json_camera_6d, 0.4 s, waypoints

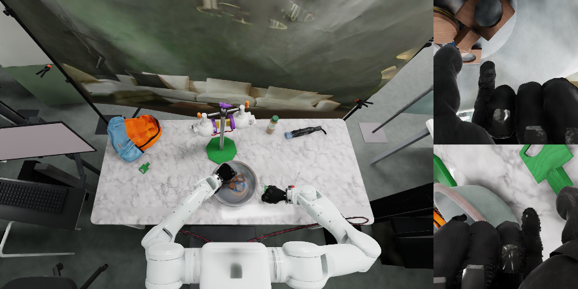R 296 292 1257, 5 21 98, 98 19 -9, 29, tips -26 -146 182, -19 -176 177, -14 -128 91, -2 -131 77, 6 -133 70. L 83 199 1293, 34 54 77, 41 -82 39, 27, tips -34 145 196, -16 170 192, -29 126 96, -17 127 82, -2 122 75. Camera 1313, 0 -43 -90
{"right": {"position": [0.296, 0.292, 1.257], "rotation": [0.205, -0.959, 0.195, 0.977, 0.190, -0.092], "gripper": 0.029, "thumb": [-0.026, -0.146, 0.182], "index": [-0.019, -0.176, 0.177], "middle": [-0.014, -0.128, 0.091], "ring": [-0.002, -0.131, 0.077], "little": [0.006, -0.133, 0.070]}, "left": {"position": [0.083, 0.199, 1.293], "rotation": [-0.847, -0.183, 0.499, 0.409, -0.824, 0.393], "gripper": 0.027, "thumb": [-0.034, 0.145, 0.196], "index": [-0.016, 0.170, 0.192], "middle": [-0.029, 0.126, 0.096], "ring": [-0.017, 0.127, 0.082], "little": [-0.002, 0.122, 0.075]}}

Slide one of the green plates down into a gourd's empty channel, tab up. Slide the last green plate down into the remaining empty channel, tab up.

{"right": {"position": [0.296, 0.292, 1.257], "rotation": [0.204, -0.959, 0.196, 0.978, 0.189, -0.094], "gripper": 0.031, "thumb": [-0.025, -0.146, 0.182], "index": [-0.019, -0.175, 0.176], "middle": [-0.014, -0.128, 0.091], "ring": [-0.002, -0.131, 0.077], "little": [0.006, -0.133, 0.070]}, "left": {"position": [0.078, 0.182, 1.259], "rotation": [-0.852, -0.176, 0.492, 0.400, -0.826, 0.396], "gripper": 0.031, "thumb": [-0.034, 0.145, 0.196], "index": [-0.016, 0.170, 0.192], "middle": [-0.029, 0.126, 0.096], "ring": [-0.017, 0.127, 0.082], "little": [-0.002, 0.122, 0.075]}}
